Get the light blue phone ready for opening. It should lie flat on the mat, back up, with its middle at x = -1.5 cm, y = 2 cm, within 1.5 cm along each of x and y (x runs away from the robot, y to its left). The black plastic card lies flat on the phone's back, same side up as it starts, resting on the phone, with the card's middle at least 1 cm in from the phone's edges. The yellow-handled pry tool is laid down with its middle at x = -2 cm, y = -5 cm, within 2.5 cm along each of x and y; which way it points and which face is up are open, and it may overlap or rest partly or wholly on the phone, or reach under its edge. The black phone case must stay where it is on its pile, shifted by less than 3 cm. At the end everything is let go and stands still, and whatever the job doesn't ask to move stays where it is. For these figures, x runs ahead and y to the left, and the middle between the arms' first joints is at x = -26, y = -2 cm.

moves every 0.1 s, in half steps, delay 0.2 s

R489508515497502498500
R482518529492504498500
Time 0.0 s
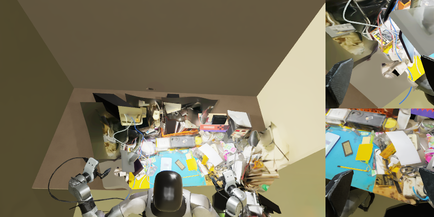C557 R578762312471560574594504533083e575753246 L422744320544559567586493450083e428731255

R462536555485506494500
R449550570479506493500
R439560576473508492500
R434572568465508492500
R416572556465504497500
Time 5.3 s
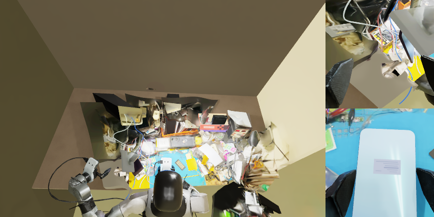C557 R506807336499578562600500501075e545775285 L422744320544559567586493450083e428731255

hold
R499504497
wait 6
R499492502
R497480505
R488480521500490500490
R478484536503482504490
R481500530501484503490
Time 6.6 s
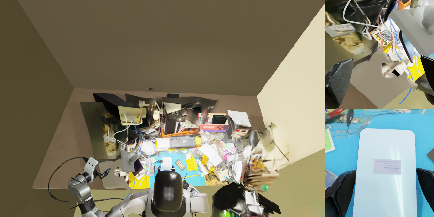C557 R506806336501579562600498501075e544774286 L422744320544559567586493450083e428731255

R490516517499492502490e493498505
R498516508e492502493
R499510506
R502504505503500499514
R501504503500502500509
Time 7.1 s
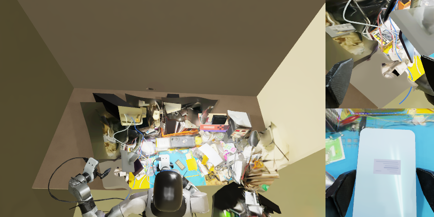C557 R503807340494579561600500509075e543773290 L422744320544559567586493450083e428731255

R503504499498500499506
R503504499
R504504497
R505504498
R504502497
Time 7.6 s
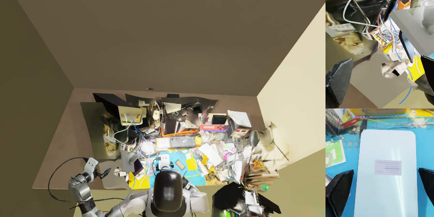C557 R502807341494578562600501509082e543773290 L422744320544559567586493450083e428731255

R503502499
R503502499
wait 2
R503482499
R505460498
R524452498500484500487
R542452498501466503487
R565466495499444502470
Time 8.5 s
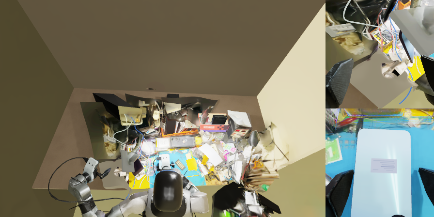C557 R504805341495580560599499510079e545773290 L422744320544559567586493450083e428731255

R572474490495428504476e617458513
R576488488494428503487e622442504
R574498487493432505500
R554498498497450505500
R532496504503466506500
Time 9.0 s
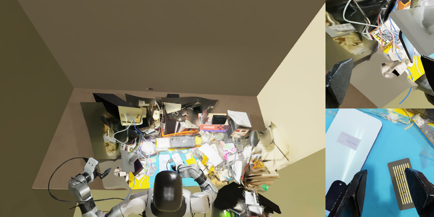C557 R523802338473583548586499551047e566765292 L422744320544559567586493450083e428731255

R502492508505482507500
R502490513507494504500
R496490511
R498488515506500501500
R501488514
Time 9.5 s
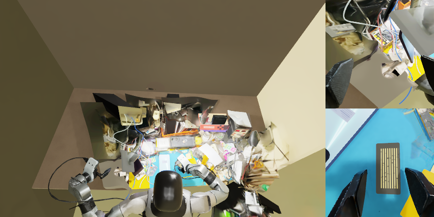C557 R529804336462584539574503567047e577757290 L422744320544559567586493450083e428731255

R504488514
R503492511
R501492510
R499494506
R498496503
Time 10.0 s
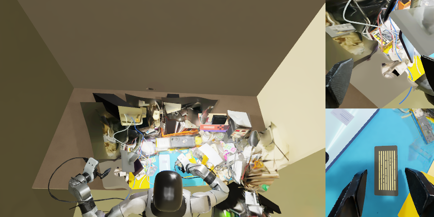C557 R529803337462583541574501567047e577757291 L422744320544559567586493450083e428731255

hold
hold
R495510502
R494520503499500502500
R495526504
R500528500
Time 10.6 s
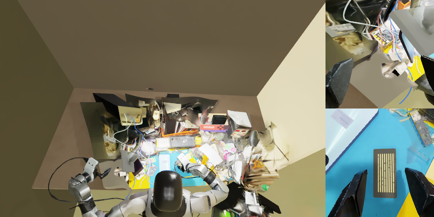C557 R529803338462582542574501567047e577757291 L422744320544559567586493450083e428731255

R500524496
R501522494
R501516494497498501480
R500510496497500501480
R500508496498500499489
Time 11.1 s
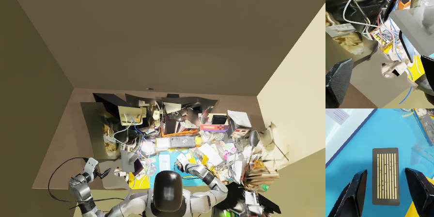C557 R528807338461582542574501567042e576758290 L422744320544559567586493450083e428731255

R503508495498500499493
R501508494498500499493
R502508497498500499493
R503488495
R503468495
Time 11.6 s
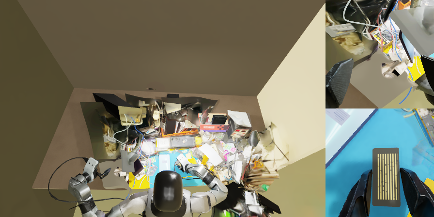C557 R528807339460582542574502567034e576758290 L422744320544559567586493450083e428731255

R503470495
R497478501
R499492502
R499494502
R499496502
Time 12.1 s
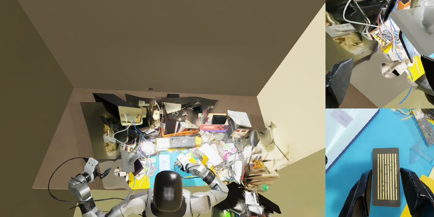C557 R529804338461583541574502567034e576757291 L422744320544559567586493450083e428731255

R499496502
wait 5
R485492503500508500490
R470486504500518500490
R440486505500536500504
R421488506499550497500
